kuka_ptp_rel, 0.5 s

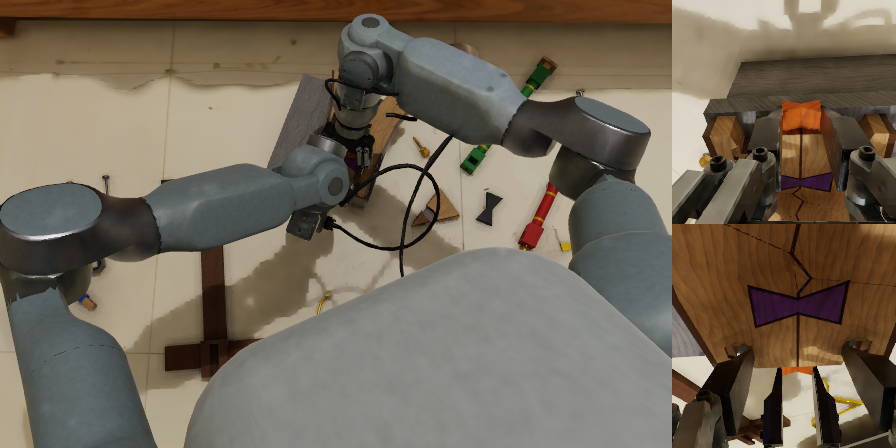R joints -25 60 -26 68 157 -20 81, 396 -129 128, -29 28 -91, -70 -71 0, 58. L joints -2 -82 86 -81 67 -31 41, 374 -107 117, 16 -18 -97, 72 70 -1, 23. Camera 93 13 1203, 20 -9 -98, -41 -91 0

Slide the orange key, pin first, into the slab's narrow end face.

R: GRIP(50.8)
L: PTP_REL {A1 0.28, A2 0.60, A3 0.28, A4 -0.41, A5 0.72, A6 0.69, A7 -0.44}
L: GRIP(38.0)
